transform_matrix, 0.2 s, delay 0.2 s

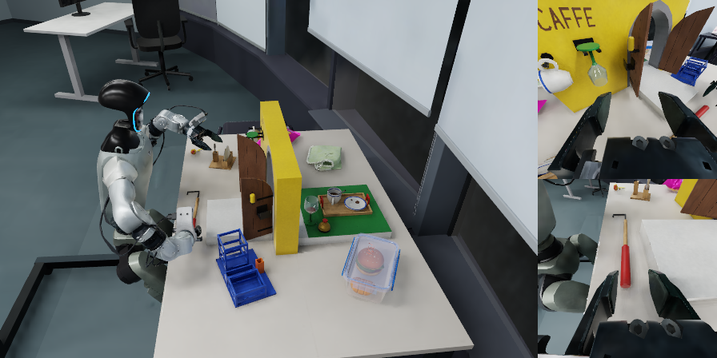R 189 -135 52, 5 89 -45, 100 -4 1, 37. L 264 167 193, 80 -53 -27, -55 -83 0, 64. Camera 367 -1108 909, 6 82 -57, 100 -8 0
right matrix: 0.009 0.999 0.045 0.189 0.453 -0.045 0.890 -0.135 0.891 0.012 -0.453 0.052; gripper: 0.037
left matrix: 0.227 -0.551 0.803 0.264 -0.151 -0.835 -0.529 0.167 0.962 -0.001 -0.273 0.193; gripper: 0.064

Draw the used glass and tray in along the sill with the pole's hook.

right matrix: 0.024 1.000 0.015 0.179 0.464 -0.025 0.886 -0.133 0.886 -0.014 -0.464 0.045; gripper: 0.038
left matrix: 0.221 -0.551 0.805 0.264 -0.147 -0.834 -0.531 0.166 0.964 -0.001 -0.265 0.194; gripper: 0.066
